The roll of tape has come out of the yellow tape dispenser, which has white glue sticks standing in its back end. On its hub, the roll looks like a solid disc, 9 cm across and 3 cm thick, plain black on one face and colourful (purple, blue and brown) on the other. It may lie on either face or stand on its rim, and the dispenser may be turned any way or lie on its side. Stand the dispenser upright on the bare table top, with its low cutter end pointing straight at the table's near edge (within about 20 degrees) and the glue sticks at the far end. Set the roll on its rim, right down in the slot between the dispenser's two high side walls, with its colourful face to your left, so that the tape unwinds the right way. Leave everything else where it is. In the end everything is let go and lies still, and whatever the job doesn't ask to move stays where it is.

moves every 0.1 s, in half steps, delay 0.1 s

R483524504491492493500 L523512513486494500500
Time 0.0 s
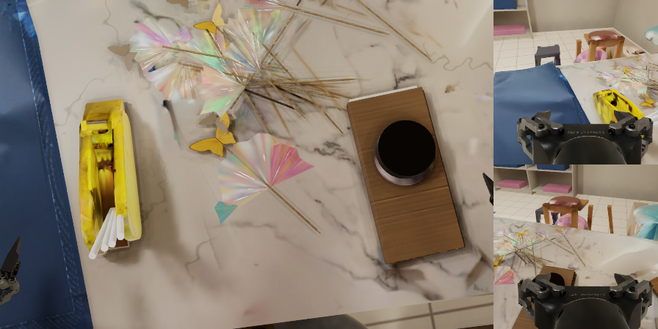C579 R584739298468556576592500539103e597703153 L419742276514556581599496486102e434693129

R465546510482482486500 L547524526471490502500
R468532510487484490500e579492542 L551506529484496502500e373460530
R470532510485484490500e584488551 L554518519477498503500e320426566
R465550508478480485500 L556528523469490502500
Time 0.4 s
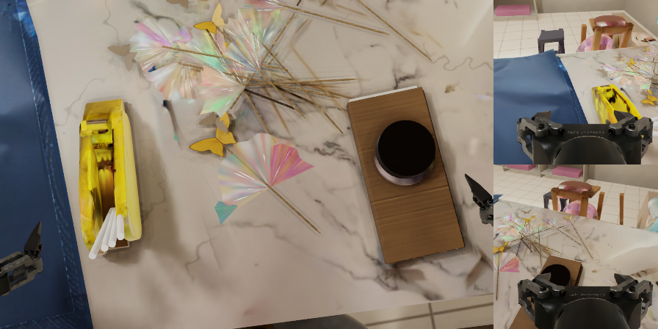C579 R578746299465565567588499547103e609701160 L424746281508567574600495494102e416690136

R470532512487484488500 L550522516473496503500e333448624
R472546498484482486500 L554526517471494504500e357478661
R465554504478482485500e636390654 L557526527469492504500
R474542501484482486500e602406634 L543514524479496503500
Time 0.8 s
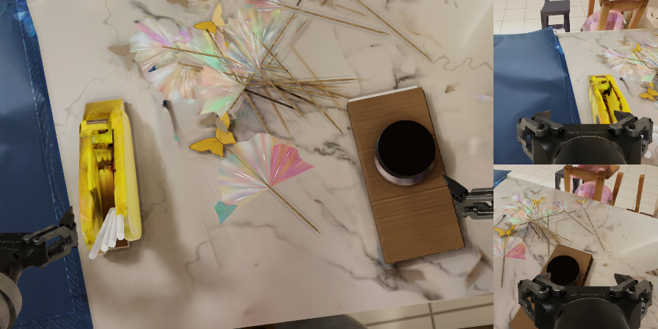C579 R572754302464575555583499556103e634688177 L434751284503580559600495502102e387683161

R478538501486482486500 L535514525481496504500e454510643
R473542503483484488500 L540522521478492501500e478536642
R476536511485484488500e539438640 L529516526479494505500
R489522507493490493500e522444596 L526510517488498500500
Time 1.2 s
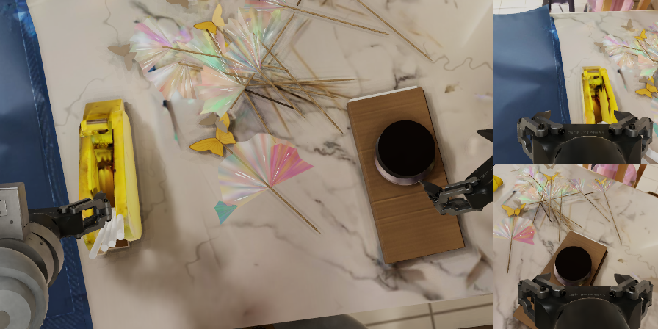C579 R566762302465584542576499565103e648674204 L442755288499589546600498508102e379690189

R497516508495492491500 L520508515492498499500e505518559
R490520503491492493500 L519510510490496501500e502510567
R487514510495494493500 L514508514490496503500
R493512511497494496500 L517508512492496501500
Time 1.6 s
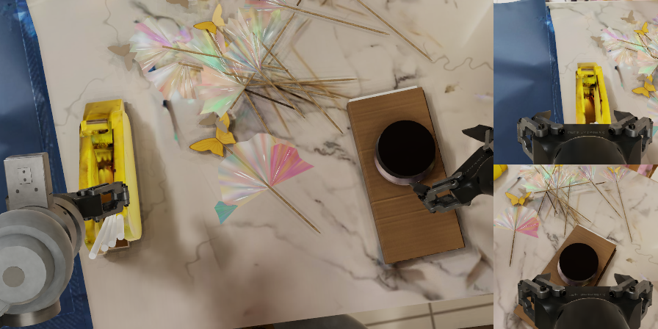C579 R563766302467588535572500570103e651668219 L446756291497592539599499510102e381697202

R493510507497494496500 L513506510494498501500e500498546
R497510506497496496500 L513506506494498499500e486472549
R497506506497496496500 L507506507494498501500
R497506508 L509506507494498501500
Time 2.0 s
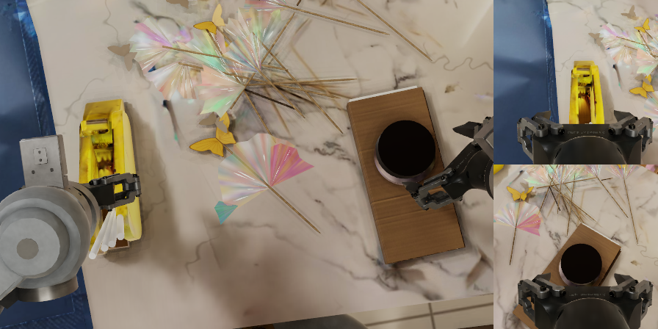C579 R561768303467589531569500572103e651667226 L449757292496594535599499512102e382697210

R499506510497498496500 L509506507494498501500e492474545
R498506504 L505504505e490470535
R499500508
hold
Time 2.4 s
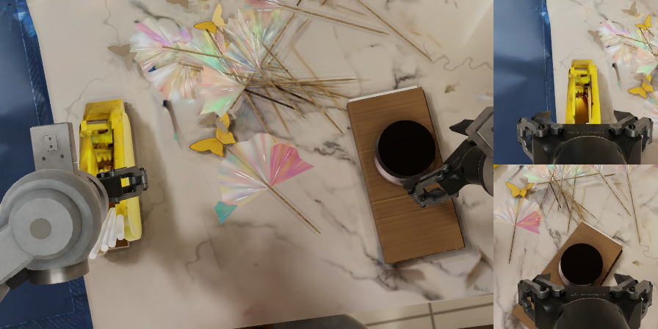C579 R561770303469591528568501573103e650664232 L450758293495595531599501513102e380693218

hold
hold
hold
R493524507 L499524506
R486546512 L500550512
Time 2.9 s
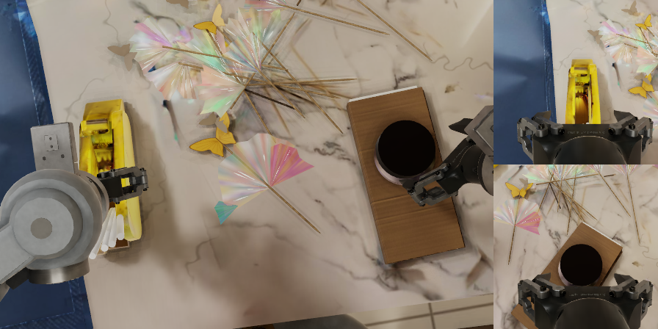C579 R560770304469591529568500573103e650665233 L450759294495595531599501513102e380693219

R489538505 L501542504
R491530505 L502536502e492480513
R491530509 L501536508500502500500e490474519
R491526505 L493528507
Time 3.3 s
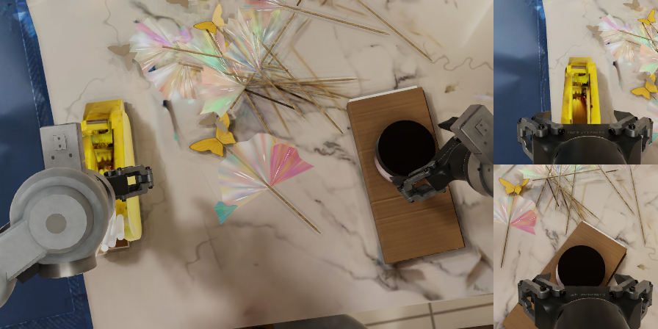C579 R558777306469591529568500573103e648670236 L451767295496595531599500513102e381693219

R496524503e494502519 L495524507
R495522505e493502521 L499522510
R495520507 L501524506e496486516
R495512505 L502516500e494478517
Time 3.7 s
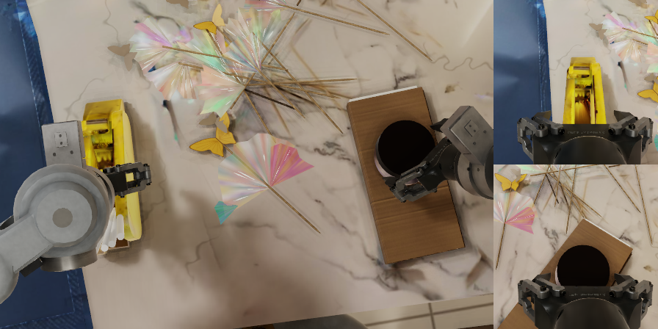C579 R557782307469591528568501573103e647673240 L450772297496595531599500513102e380692221

R498504504 L496510503
L500512502
Re501488510 L499512504
Re500486512 L501514504e498490512
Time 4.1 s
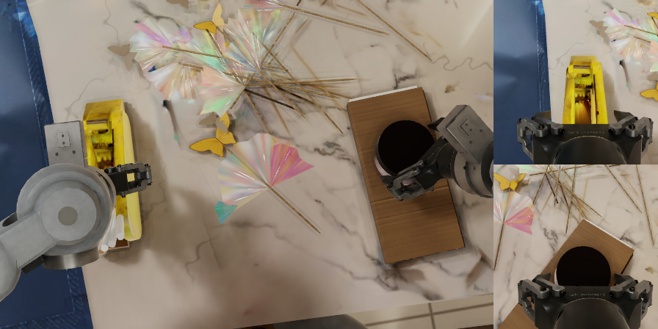C579 R556783307469591528568501573103e646674240 L450774298495595531599501513102e380689223

L502514502e496486514
R504500501 L497512506
L500508502
hold
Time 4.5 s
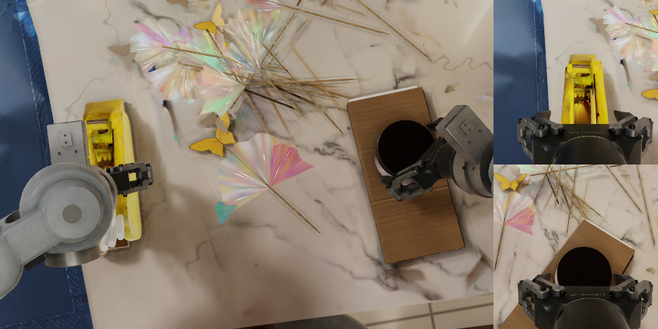C579 R556783307469591528568501573103e646672242 L450777298495595531599501513102e379688225

hold
hold
hold
hold
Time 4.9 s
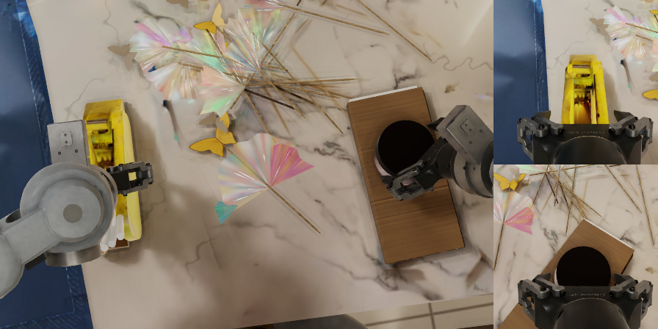C579 R556783307469591528568500573103e646672242 L450777298495595531599501513102e380688225

hold
hold
R500500500500498500460 L500500500500500500460
R500500500500498500460 L500500500500500500460
R500500500500500500460 L500500500500500500460
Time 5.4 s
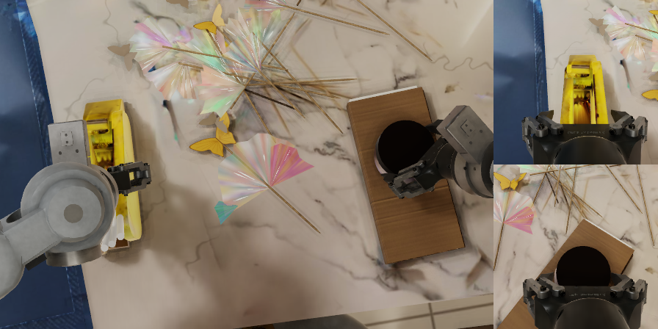C579 R556783307469591528568500573090e646672242 L450777299495595531599501513084e380688225

R500500502500500500460 L500500500500500500460
R500500502500500500460 L502500500500502498460
R500500500500500500460 L500500500500502498460
L500500498500500500460
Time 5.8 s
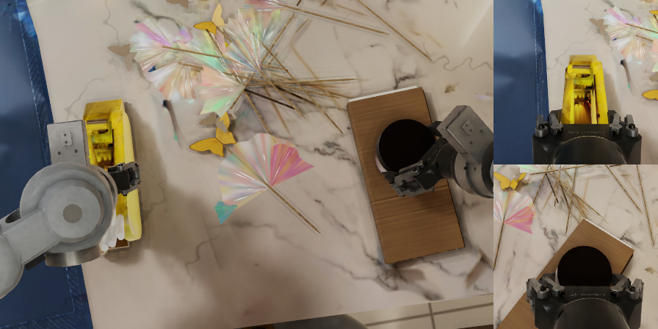C579 R556783307469591528568500573087e646672242 L450777299496595531599500513066e379688225

hold
hold
hold
hold
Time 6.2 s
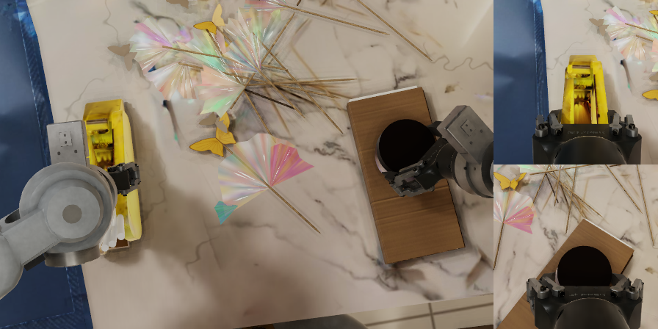C579 R556783307469591528568500573087e646671241 L450777299496595531599500513066e379687225

R494454501501498504490 L502462498500508500490
R488410500501496506490 L502424496500516500490
R465410506508488517490 L503426506504528499490
R443436505511482528490 L502450516506536499490
R444460497508480529490 L500474502502538500490
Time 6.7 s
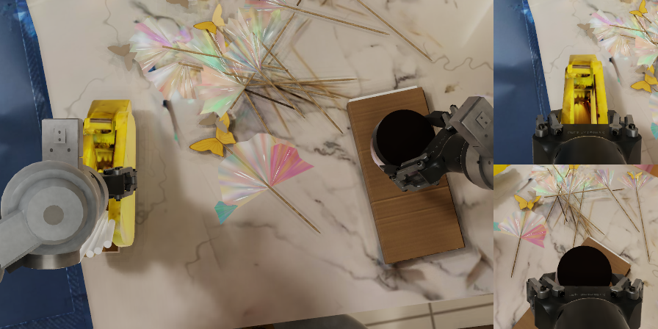C579 R551769308459587529563504577087e648666238 L451768296501595530600500497066e376681223

R446464499510480530490 L499474504504538501490e480434501
R448468499509480527490 L499476504504538501490e477390523
R448470497509480527490 L496478503504538501490
R443468501508480529490 L494482503502538502490
